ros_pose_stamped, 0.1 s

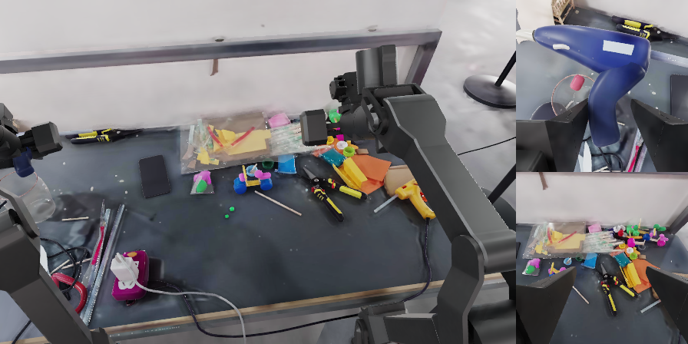R 356 -225 270, 75 1 -66, 3 -100 2, 86. L 438 443 179, 45 11 -89, 28 -96 2, 44. Camera -132 3 699, 66 -9 -74, -13 -99 0
right_pose: {position: {x: 0.3556, y: -0.2248, z: 0.2697}, orientation: {x: 0.911, y: 0.015, z: 0.412, w: 0.002}}
right_gripper: {position: 0.0857}
left_pose: {position: {x: 0.4376, y: 0.4434, z: 0.1790}, orientation: {x: -0.961, y: -0.141, z: -0.238, w: 0.023}}
left_gripper: {position: 0.0441}

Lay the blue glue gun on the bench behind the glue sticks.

right_pose: {position: {x: 0.3556, y: -0.2246, z: 0.2697}, orientation: {x: 0.911, y: 0.015, z: 0.412, w: 0.002}}
left_pose: {position: {x: 0.4771, y: 0.4171, z: 0.2089}, orientation: {x: -0.937, y: -0.168, z: -0.305, w: 0.031}}
left_gripper: {position: 0.0000}
